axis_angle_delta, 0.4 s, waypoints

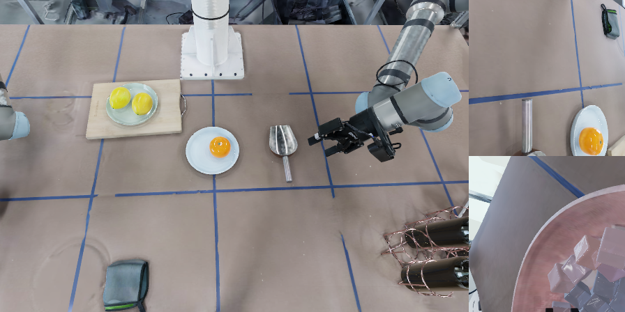R 687 -784 63, 39 -63 -68, -52 45 -72, 21. L 543 291 179, 7 -67 -74, -8 -74 66, 87. Camera 853 4 825, -42 7 -91, 6 100 5

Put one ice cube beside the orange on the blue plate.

right position: -4.7 7.6 9.5; rotation: 0.26 0.70 0.66 7.7; gripper: 0.0
left position: 0.0 0.0 0.0; gripper: 8.8
